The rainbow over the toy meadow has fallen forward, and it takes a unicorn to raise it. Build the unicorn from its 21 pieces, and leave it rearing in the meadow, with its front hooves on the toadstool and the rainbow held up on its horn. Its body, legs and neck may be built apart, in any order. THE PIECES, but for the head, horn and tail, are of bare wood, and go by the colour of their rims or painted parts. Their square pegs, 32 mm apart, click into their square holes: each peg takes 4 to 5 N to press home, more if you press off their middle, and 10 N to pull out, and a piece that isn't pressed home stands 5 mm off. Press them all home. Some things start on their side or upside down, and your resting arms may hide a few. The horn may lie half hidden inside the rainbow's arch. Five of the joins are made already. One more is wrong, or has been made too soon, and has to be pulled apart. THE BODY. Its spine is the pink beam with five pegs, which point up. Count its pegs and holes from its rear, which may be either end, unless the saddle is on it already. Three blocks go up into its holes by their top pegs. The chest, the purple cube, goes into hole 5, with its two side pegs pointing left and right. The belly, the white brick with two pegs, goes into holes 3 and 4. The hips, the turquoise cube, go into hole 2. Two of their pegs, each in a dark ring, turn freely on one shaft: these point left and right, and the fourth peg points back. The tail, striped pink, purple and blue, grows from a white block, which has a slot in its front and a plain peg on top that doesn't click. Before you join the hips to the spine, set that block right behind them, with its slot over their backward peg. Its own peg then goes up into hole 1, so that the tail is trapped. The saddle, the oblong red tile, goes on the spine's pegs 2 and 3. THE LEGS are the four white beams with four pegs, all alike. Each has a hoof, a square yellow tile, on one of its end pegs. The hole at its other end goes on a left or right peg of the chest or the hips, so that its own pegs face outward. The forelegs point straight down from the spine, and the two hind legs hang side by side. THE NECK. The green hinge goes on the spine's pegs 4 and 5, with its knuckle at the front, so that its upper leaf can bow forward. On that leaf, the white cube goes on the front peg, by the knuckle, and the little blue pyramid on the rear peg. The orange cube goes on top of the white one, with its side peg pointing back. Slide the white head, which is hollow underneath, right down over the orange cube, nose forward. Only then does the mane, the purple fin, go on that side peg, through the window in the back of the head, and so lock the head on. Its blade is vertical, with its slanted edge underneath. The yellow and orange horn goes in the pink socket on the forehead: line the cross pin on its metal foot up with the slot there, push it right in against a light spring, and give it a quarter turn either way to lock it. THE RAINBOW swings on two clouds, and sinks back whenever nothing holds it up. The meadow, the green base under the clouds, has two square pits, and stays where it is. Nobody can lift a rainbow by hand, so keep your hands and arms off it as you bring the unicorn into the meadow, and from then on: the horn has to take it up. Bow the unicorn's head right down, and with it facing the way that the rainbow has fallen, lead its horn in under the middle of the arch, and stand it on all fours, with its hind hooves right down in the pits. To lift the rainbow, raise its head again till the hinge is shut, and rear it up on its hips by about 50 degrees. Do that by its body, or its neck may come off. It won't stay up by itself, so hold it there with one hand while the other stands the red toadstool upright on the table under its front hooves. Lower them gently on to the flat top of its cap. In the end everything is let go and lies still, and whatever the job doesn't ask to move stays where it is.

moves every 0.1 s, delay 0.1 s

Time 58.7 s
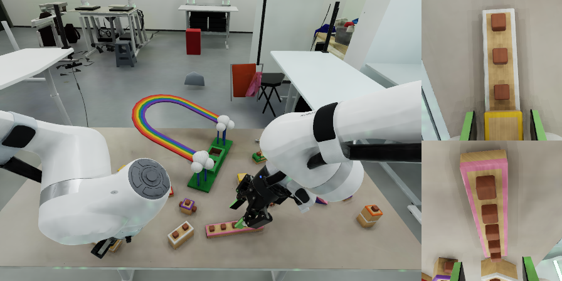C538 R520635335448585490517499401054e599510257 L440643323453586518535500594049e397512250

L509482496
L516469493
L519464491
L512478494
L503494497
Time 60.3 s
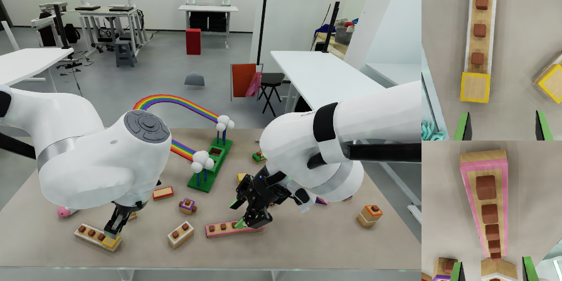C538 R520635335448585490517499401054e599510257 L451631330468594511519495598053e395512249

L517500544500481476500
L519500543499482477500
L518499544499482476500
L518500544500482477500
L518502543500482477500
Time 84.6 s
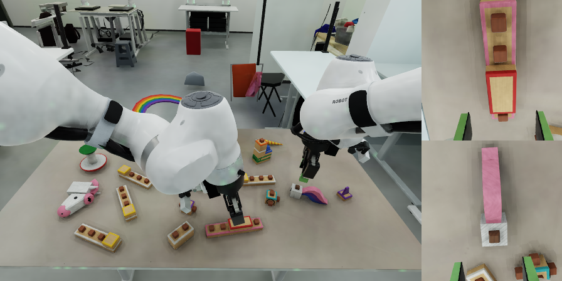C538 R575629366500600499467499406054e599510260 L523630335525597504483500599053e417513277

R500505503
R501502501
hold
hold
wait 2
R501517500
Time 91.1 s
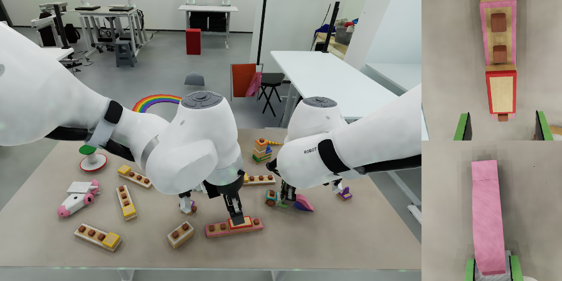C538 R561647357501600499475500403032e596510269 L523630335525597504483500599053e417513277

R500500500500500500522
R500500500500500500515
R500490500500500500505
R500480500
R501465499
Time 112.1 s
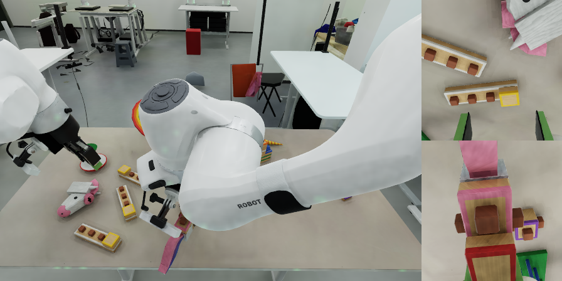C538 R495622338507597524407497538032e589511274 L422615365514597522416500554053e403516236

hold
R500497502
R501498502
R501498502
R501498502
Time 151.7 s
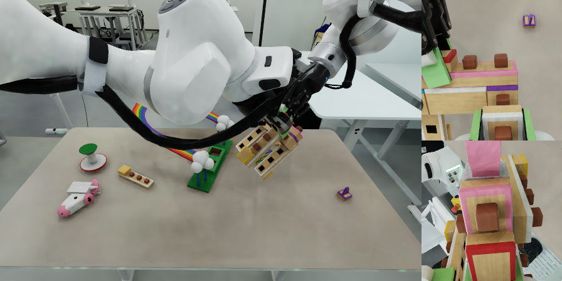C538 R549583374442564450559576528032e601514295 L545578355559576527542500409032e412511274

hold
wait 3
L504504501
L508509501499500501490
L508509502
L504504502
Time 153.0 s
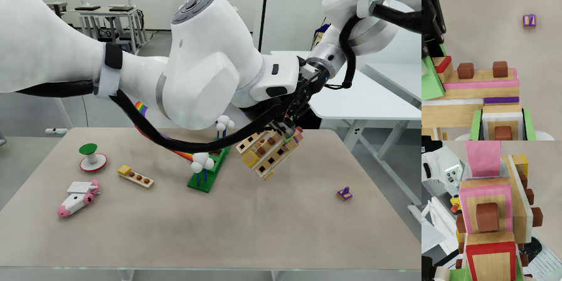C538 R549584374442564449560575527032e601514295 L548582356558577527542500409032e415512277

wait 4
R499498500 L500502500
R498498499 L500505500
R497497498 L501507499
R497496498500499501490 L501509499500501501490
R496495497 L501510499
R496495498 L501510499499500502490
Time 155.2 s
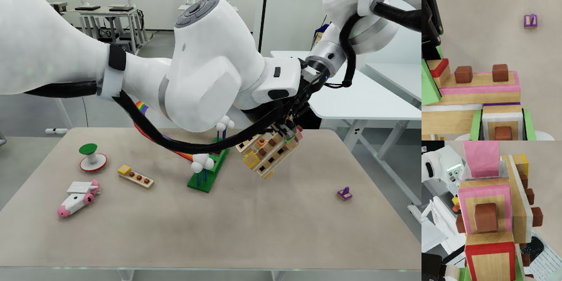C538 R548583373442564449559576527032e601514295 L549583356558577527542501409032e416513278

R502503501
R502502501
R502502501
R502502501
R502502501
R502502501
R502502501
R502502501
R502501501
R502501501
R502501501
R502502501
R502502501
R502502501 L499499499500500500522
R502502501 L499499499500500500522
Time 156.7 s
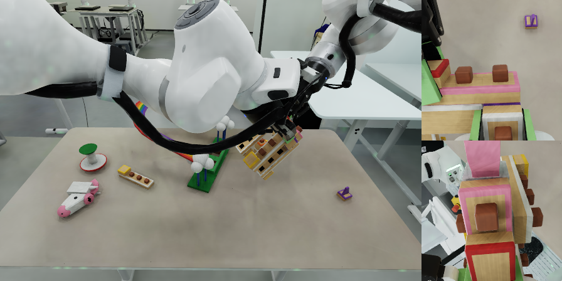C538 R548583373442564449560576527032e601514295 L549583357558577527542501409032e416513278

R502502501 L499499499500500500522
R502502501 L500500500499500500521
R496496498 L494498497499500501514
R496495498 L490490497500500500506
R498497499 L481476491
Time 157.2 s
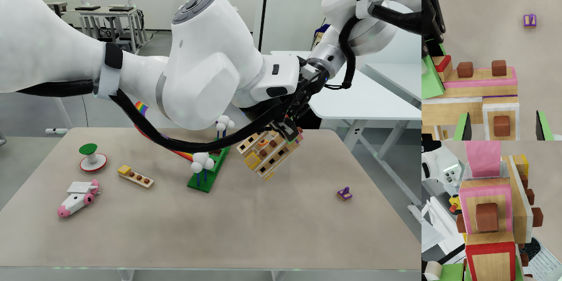C538 R549584374443564449560575528032e601515295 L548582356558577527542500409054e415512277

L475471488
L484483493
L495497499
L503507502
L503503502
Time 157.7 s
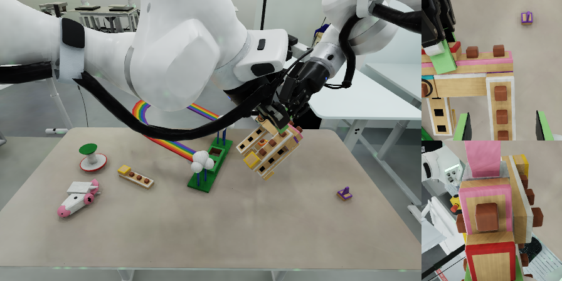C538 R549584374443564449560575528032e601514295 L540572353558577527542500409054e407510270

hold
hold
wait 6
L488504502501503503500
L476509504502506507500
L456515508503509512500
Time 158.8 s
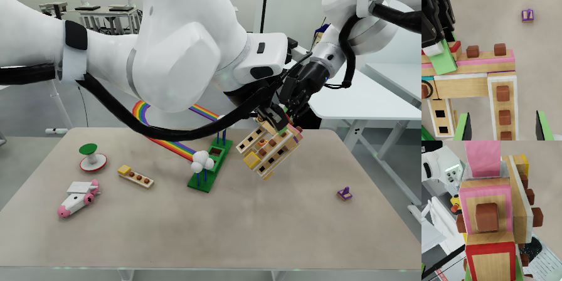C538 R549584374443564449560575528032e601514295 L538574354557578526539503408054e406510270

L445517509504511515500
L440521511503510515500
L442521512503510514500
L444522513502510513500
L444521513501509513500
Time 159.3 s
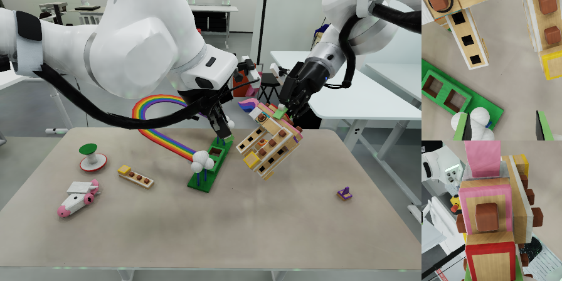C538 R549584374443564449560575528032e601514295 L511584359540589522519515403054e399510266

L443520512500508512500
L444521510499508512500
L443522509498508511500
L443522509497508510500
L443521506496509509500
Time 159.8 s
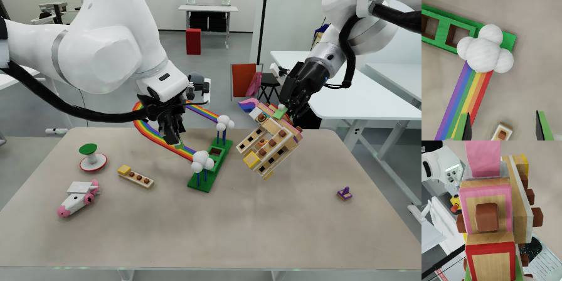C538 R549584374443564449560575528032e601514295 L484594365524596516502516401054e394510265

L443521504495509509500
L443522502494508507500
L443523501493508506500
L443524498491509504500
L445524496490510503500
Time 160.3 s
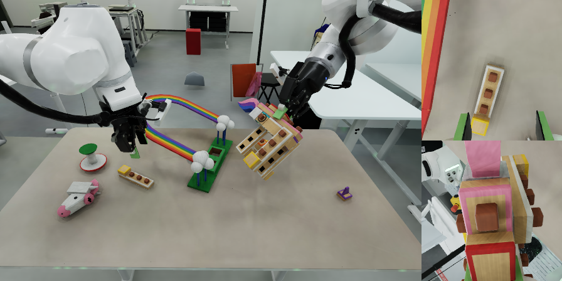C538 R549584374443564449560575528032e601514295 L452607368511599502483503401054e391510265

L448527496488511498500
L450531495487511495500
L467532499487511486500
L483530504488511480500
L510525516492507476500
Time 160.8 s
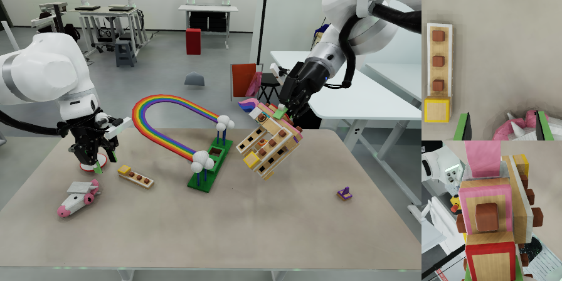C538 R549584374443564449560575528032e601514295 L428622366521595478463487408054e392511274

L525520524495504475500
L541516529498502475500
L540516530499501477500
L528513517500500487500
L515511502500500495500
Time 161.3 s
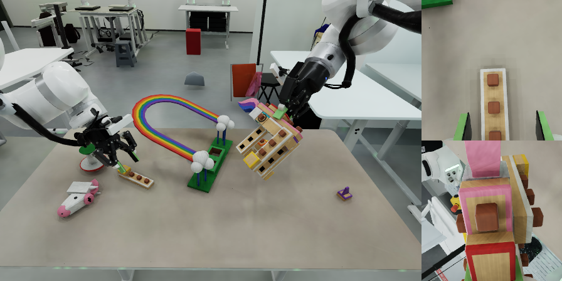C538 R549584374443564449560575528032e601514295 L443633378555578470454499411054e406516295

L504503496
L500500498
hold
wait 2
L509511494
L518522489
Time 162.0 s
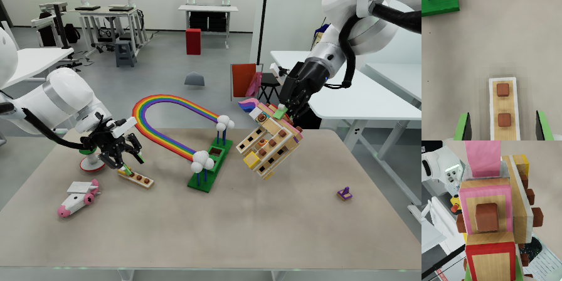C538 R549584374443564449560575528032e601514295 L446635378557576471454500411054e408517298

L521528489
L517524493
L509513497
L506510497
L502505499
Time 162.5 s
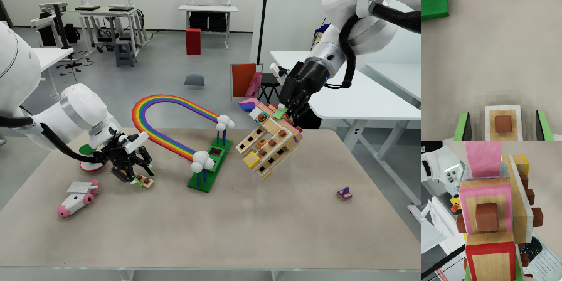C538 R549584374443564449560575528032e601514295 L453645374557577470454500411054e412519300

L501502499
hold
hold
L500500500500500500460
L500500500500500500460
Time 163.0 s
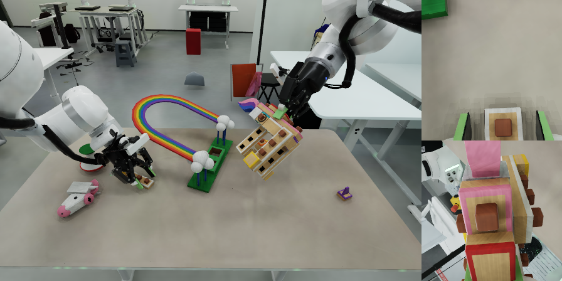C538 R549584374443564449560575528032e601514295 L454646373557577471454500411053e413519300

L500500500500500500460
L500500500500500500460
L500500500500500500466
L500500500500500500469
L502490498500498499469
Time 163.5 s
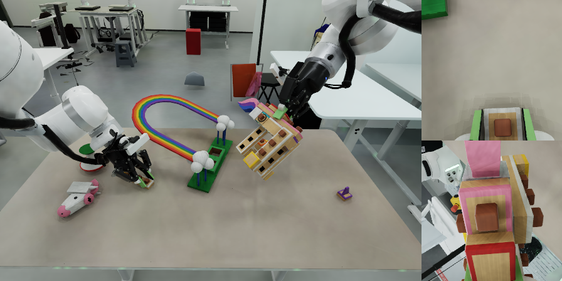C538 R549584374443564449560575528032e601514295 L454646373557577471454500411031e412518299

L504480497501496498469
L509477489503487493490
L513484482506480490490
L518480474506481487490
L523468474505487486490
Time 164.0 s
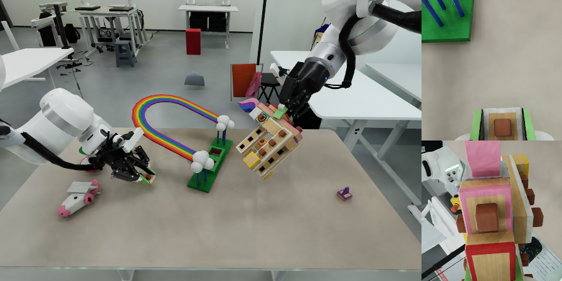C538 R549584374443564449560575528032e601514295 L458637369570570487474509404031e403513288

L529456477502494486490
L531458475500497487490
L537456482498497487490
L538453492498494486490
L537453504497491486490
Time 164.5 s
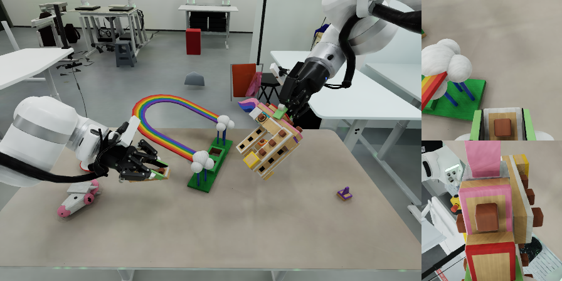C538 R549584374443564449560575528032e601514295 L475615358587550497488515402031e389511270

L537453511497489487490
L537457522497488488490
L539460527497487488490
L544467530498487490490
L547472529500487492490
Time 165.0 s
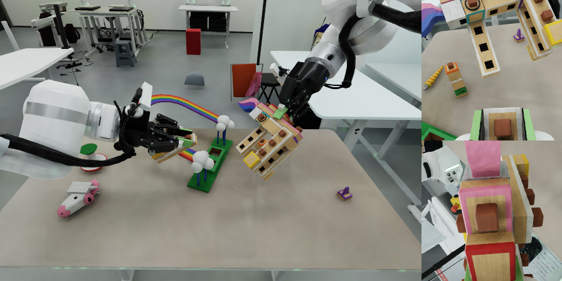C538 R549584374443564449560575528032e601514295 L494591367595528514512509401031e388511268

L553475524500487494490
L554477519500487494490
L558481507499488495490
L558484500498488495490
L541495498499493497490
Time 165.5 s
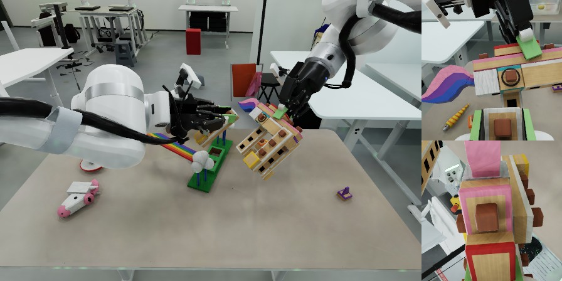C538 R549584374443564449560575528032e601514295 L518580375593518533532505405031e400510274

L522503503500497499490
L503506507
L501501503
L501498500
hold
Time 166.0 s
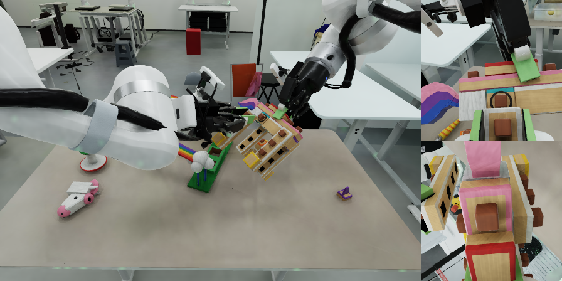C538 R549584374443564449560575528032e601514295 L530580375591516538538503408031e408511277

hold
L510493504
L520487508
L519494508
L511505505
L502507502
L502502502
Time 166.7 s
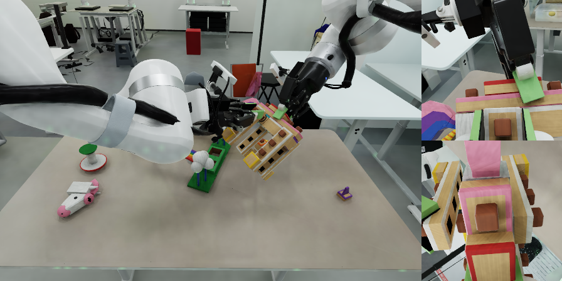C538 R549584374443564449560575528032e601514295 L536578377591517538538503408031e412512279

L502502502
L502502502
L503503502
L504503502
L504505502
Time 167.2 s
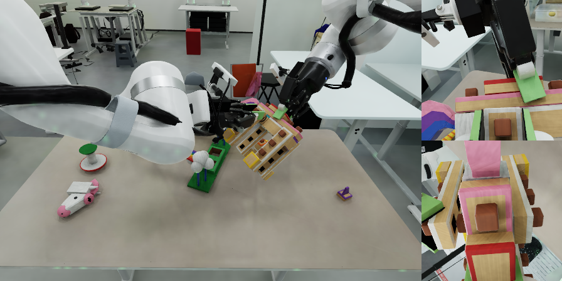C538 R549584374443564449560575528032e601514295 L537579377591517538538503408031e412512280

L504504502
L503503501
L502502501
hold
hold
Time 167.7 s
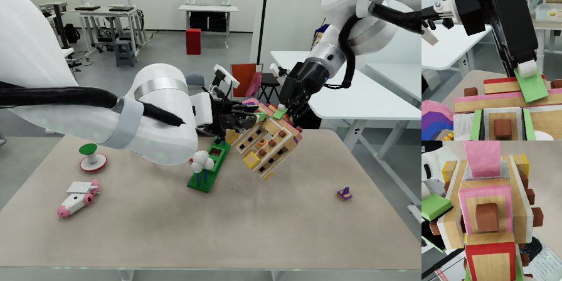C538 R549584374443564449560575527032e601514295 L538580378591516538538503408031e414513281

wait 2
R500499499501500501490 L502503500
R498498499 L502505500
R497497498500499501490 L502507500500500501490
R495496497 L502509499
R495495497500498502490 L502510499499500502490
R495494498 L502510500
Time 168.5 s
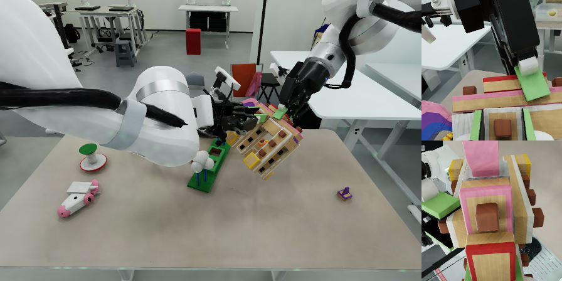C538 R548584373443564449559575529032e601514295 L538581378591516538538504408031e415513281

R495494498 L502510499
R494494497 L502509499
R494493497 L501509499
R494493497 L501509499
R497496499499500501490 L500502500
R501500501499501500490 L499495500500500500490
L499496500
L499497499
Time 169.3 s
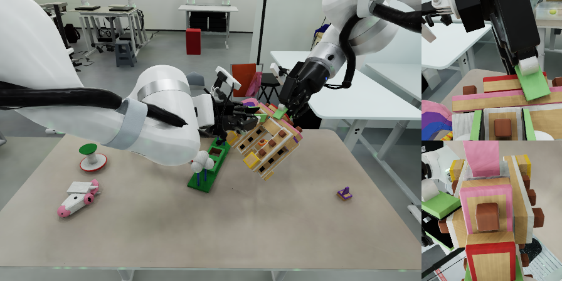C538 R549583373442564449559576528032e601514295 L539581378591517538538504408031e415513281

hold
hold
hold
L499498500
L499498500
L499498500
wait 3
R501501501
R501502501
R502502501
R502502500
R502502500
R502502500 L500500500500501500522
R502502500 L500500500500501500522
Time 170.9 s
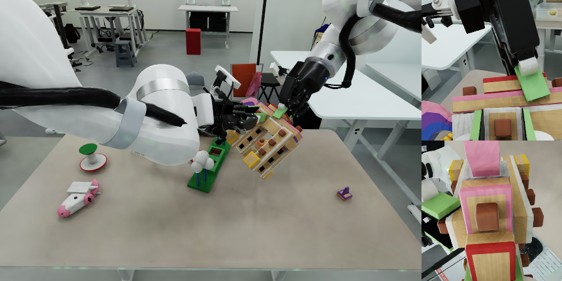C538 R548583373442564449559576528032e601514295 L538581378591517538538504408031e414513281

R502502501 L500500500500500500522
L500504500500500501516
R496497498 L493504495500500501508
R498497498 L483499493
L469495487
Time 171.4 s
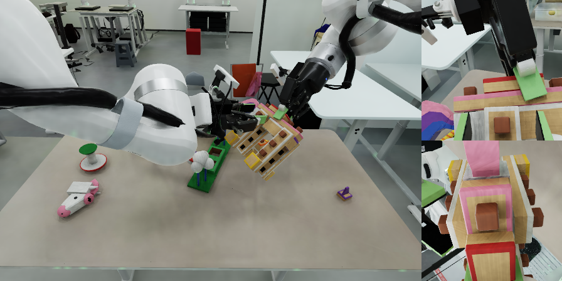C538 R549584374442564449559575528032e601514295 L536580377591517538538504408053e413512280

L462494484
L476497489
L493500496
L505503501
L503502502
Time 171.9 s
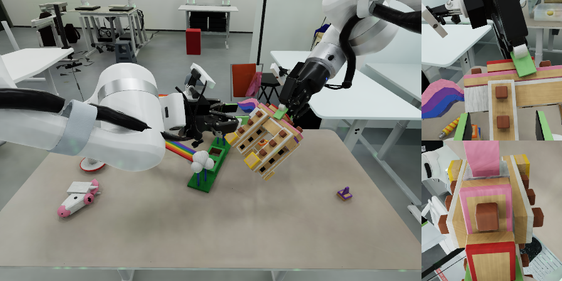C538 R549584373442564449559576528032e601514295 L525578372591516538538504408053e402510274

hold
hold
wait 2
R502504500499506495490
R504508500499511491490
R508514499499518485490
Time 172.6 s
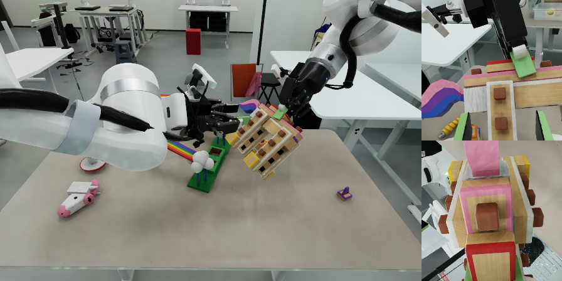C538 R549585374442566452564573523032e601514293 L526578373591516538538504408053e403511274

R509517497497524481490
R509520498497526479490
R509520497497525479490
R509520499498525479490
R510519499498525479490
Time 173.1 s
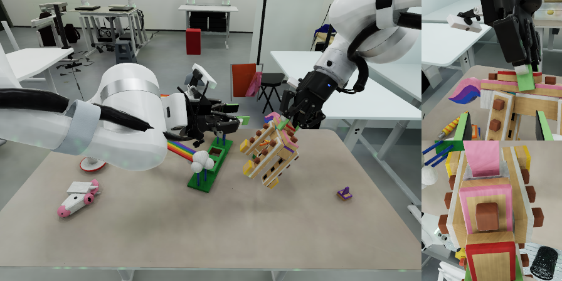C538 R555593373451582471587546485032e605510278 L526578373591516538538504408053e403511274

R511518499497525479490
R511518499497525479490
R512519501497525479490
R512519499498525479490
R509519500498518484490
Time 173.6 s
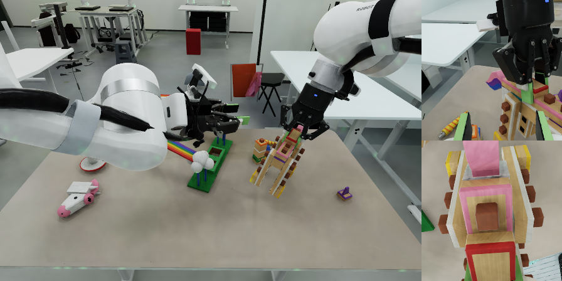C538 R560603372474595483580511441032e605509270 L526578373591517538538504408053e403511274

R506520501499512489490
R504516502500506495490
R502512503
R500504502
hold
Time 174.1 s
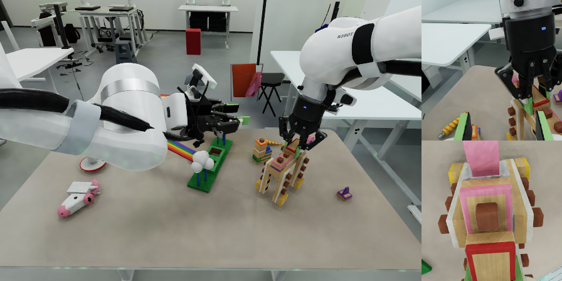C538 R562611372485598485570500429032e603509271 L526578373591517538538504408053e403511274

R500499502
hold
hold
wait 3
R501505501
R501509500
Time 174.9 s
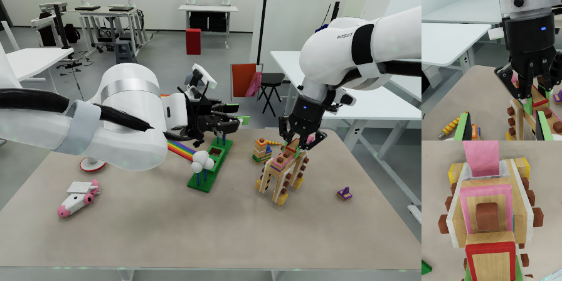C538 R562611372485598485571500429032e603509271 L526578373591517538538504408053e403511274

R500513500
R500512500
R499506500
hold
hold
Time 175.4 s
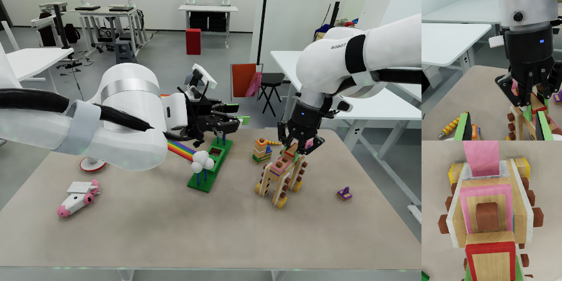C538 R563616373485598485571500429032e603510272 L526578373591517538538504408053e403511274

hold
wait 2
R500500499500500500522
R500500499500500500522
R500500500500500500522
R500501500500500499515
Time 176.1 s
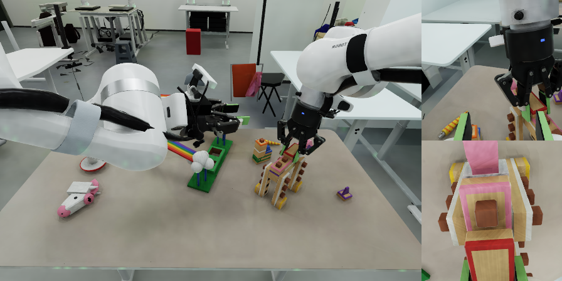C538 R563615373485598485571500429044e603510272 L526578373591517538538504408053e403511274

R502492501500500499505
R504482503
R506466505
R508460506
R505476504
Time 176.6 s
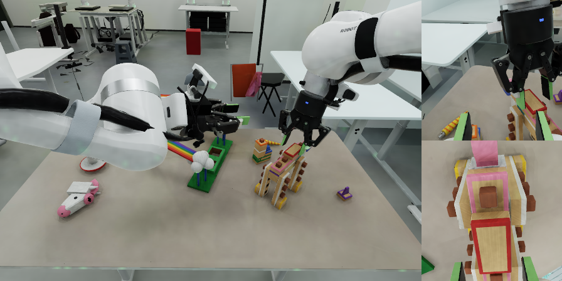C538 R564606374485598486571501429054e603509270 L526578373591517538538504408053e403511274

R502494501
R501506500
R501502502
hold
hold
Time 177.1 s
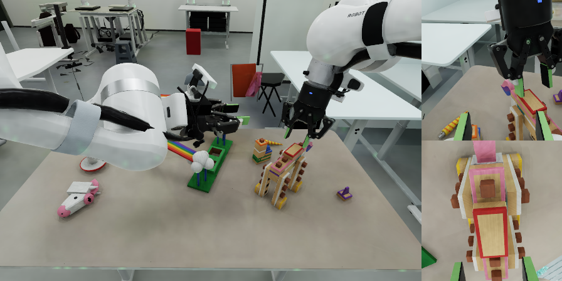C538 R565602374485598485571500429054e603510271 L526578373591517538538504408053e403510274

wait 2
R497500513499502501500 L488505498497498503500
R493500526499505501500 L477510496495497506500
R487503546499509501500 L458514491491495510500
R484505557499511501500 L447518488488493511500
R484519556498512502500 L441521487487492513500
R486532550498513503500 L444521486487493513500
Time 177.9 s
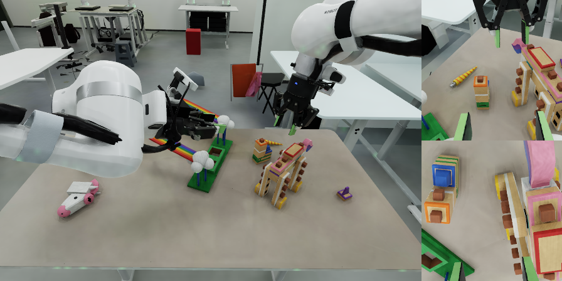C538 R560604394482598487560500420054e600512286 L507586371583536543547497412053e395510268

R489545536499512502500 L448521487488494513505
R493526517500506501500 L468512491493496508505
R493527513500505501500 L473511492493497506500
R495513508500504501500 L478510495494497505500
R496518505 L459517490491495510500
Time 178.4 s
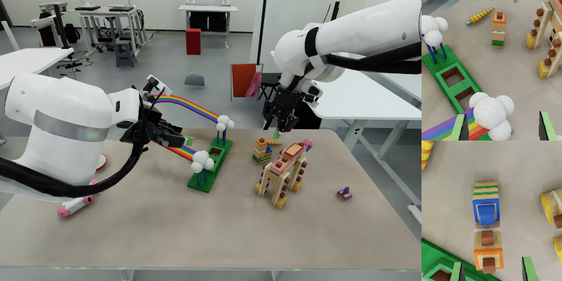C538 R556619407478597488547500412054e596518302 L489593367572554543556492418058e383512262

R496511500 L447520487488493512500
R497505499 L437525485485492516500e513510434
R499504499 L432528484484491517500e521512438
L436524485485491516500
L444522487487492514500
